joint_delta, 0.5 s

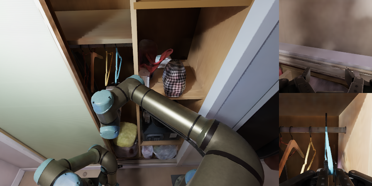R joints 136 -89 92 0 136 3, 442 81 1465, 100 1 -4, 1 -100 0, 9. L joints 61 54 51 -217 -99 -34, 341 218 249, 25 -31 -92, -2 94 -33, 70. Camera -122 -42 1962, 69 0 -73, -3 -100 -2

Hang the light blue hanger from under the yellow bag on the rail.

R458528475494458495491 L500500500500500500499
